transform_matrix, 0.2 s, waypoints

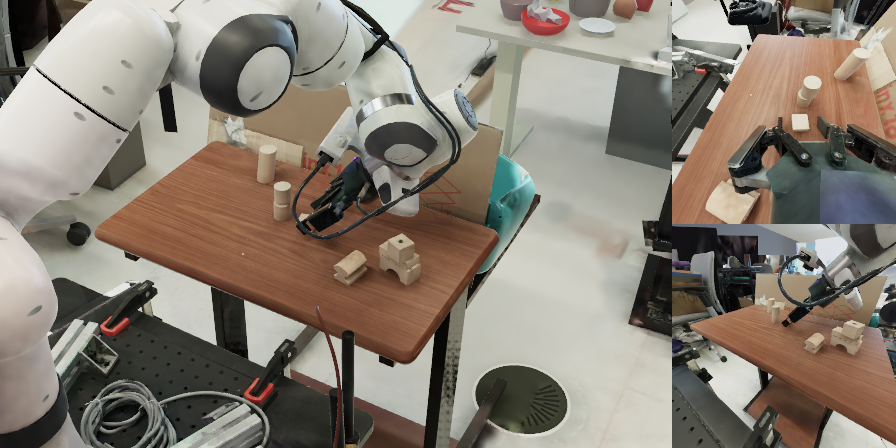R 606 9 23, -19 69 -70, 97 24 -3, 64. Camera -361 -661 876, 68 43 -59, 54 -84 0
matrix: -0.150 0.969 -0.194 0.606 0.684 0.244 0.688 0.009 0.714 -0.030 -0.700 0.023; gripper: 0.064

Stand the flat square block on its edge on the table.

matrix: -0.172 0.968 -0.183 0.610 0.687 0.251 0.682 0.007 0.706 -0.008 -0.708 0.018; gripper: 0.024
